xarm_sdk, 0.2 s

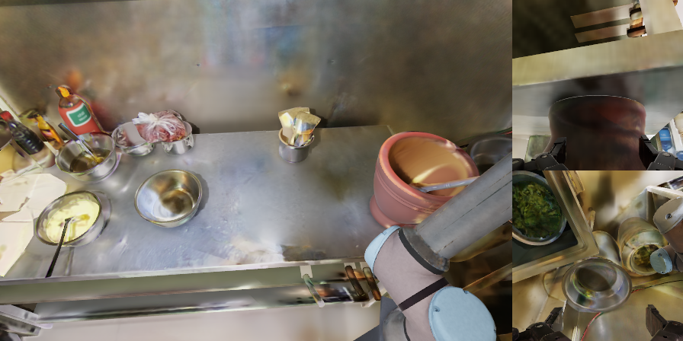R 375 -286 487, 50 -1 -87, -2 100 -3, 87. L 430 167 69, -15 88 -45, -99 -17 1, 79. Camera -225 551 866, 59 22 -78, 33 -94 -2
right.set_servo_cartesian([375.4, -286.5, 487.4, -178.3, 30.1, -178.2])
right.set_gripper_position(846)
left.set_servo_cartesian([430.0, 166.8, 69.2, 178.8, 63.2, -81.5])
left.set_gripper_position(762)

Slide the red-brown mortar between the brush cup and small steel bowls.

right.set_gripper_position(847)
left.set_servo_cartesian([429.1, 175.1, 70.3, 178.8, 63.0, -81.4])
